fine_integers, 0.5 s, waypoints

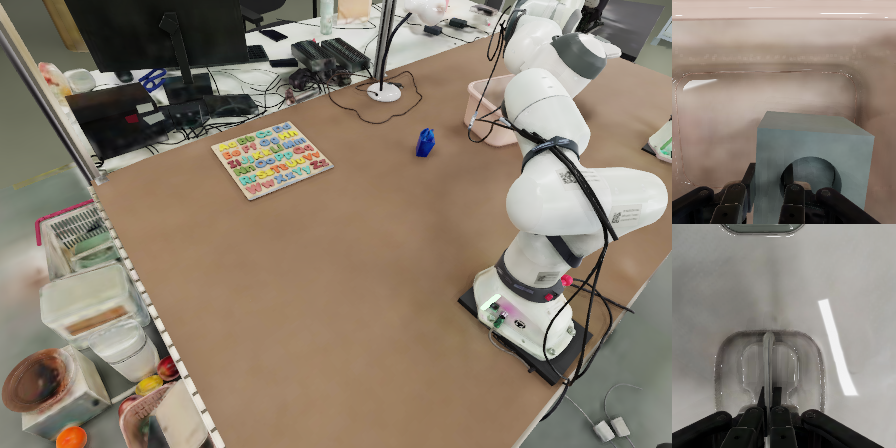R 465 -487 235, 0 1 -100, 97 -25 0, 5. L 423 -144 114, -1 1 -100, -26 -97 0, 26. Camera -56 1134 766, 48 -44 -76, -62 -78 6
46516,-48747,23491,-24840,-19143,-63,493,42315,-14375,11364,-31106,4112,211,2566

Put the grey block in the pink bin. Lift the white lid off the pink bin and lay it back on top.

46493,-48747,23557,-24811,-19203,-56,4,42162,-14696,7820,-31194,4169,160,8
